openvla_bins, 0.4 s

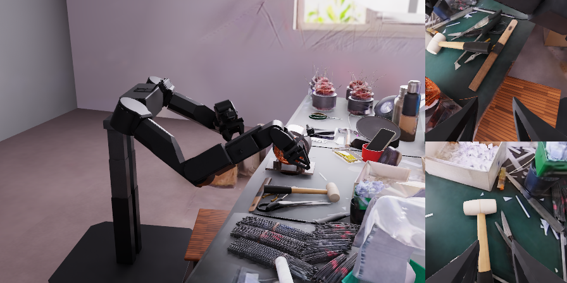R 337 82 1654, 68 72 14, -18 35 -92, 39. L 103 9 1835, 34 86 -38, -94 32 -11, 43. Base. Camera 789, 0 -94 -34

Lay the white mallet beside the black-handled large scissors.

126 132 127 127 128 129 101 128 128 128 128 128 128 112 128 128 128
